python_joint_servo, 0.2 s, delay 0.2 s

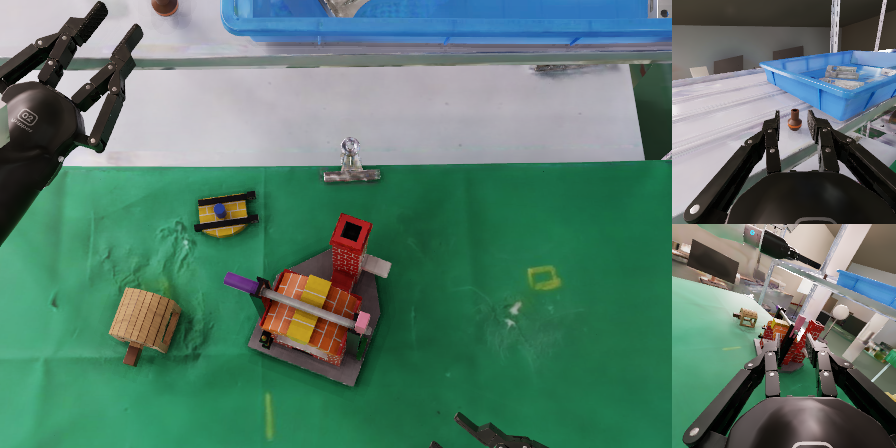R joints 16 -45 -46 55 8 -78 -99, 288 -102 167, 63 78 1, 70 -57 42, 34. L joints -60 42 46 -56 -11 44 51, 640 225 318, 85 -51 7, -51 -86 -10, 36. Camera 249 10 891, 33 1 -94, 2 -100 0
right.servo_j([0.285, -0.783, -0.796, 0.956, 0.147, -1.359, -1.722])
right.gripper.move(0.034)
left.servo_j([-1.044, 0.730, 0.798, -0.974, -0.190, 0.768, 0.885])
left.gripper.move(0.036)

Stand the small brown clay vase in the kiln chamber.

right.servo_j([0.284, -0.785, -0.793, 0.954, 0.147, -1.356, -1.723])
left.servo_j([-1.081, 0.826, 0.805, -0.858, -0.172, 0.801, 0.911])
left.gripper.move(0.037)
